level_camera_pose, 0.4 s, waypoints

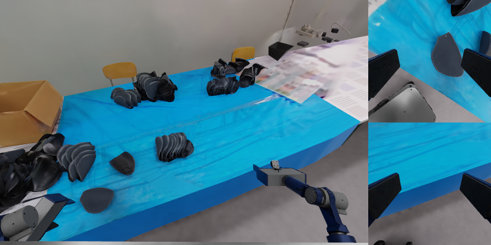R 377 730 461, -3 67 75, 100 2 2, 86. L -483 726 258, -11 87 47, 48 -37 80, 86. Base. Head 0 43. Camera 861, -1 69 73, 100 1 0
R594683365497567575600502502086 L379682315489587547548463580086 B500500500 E500500

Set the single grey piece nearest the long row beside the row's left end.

B519495486
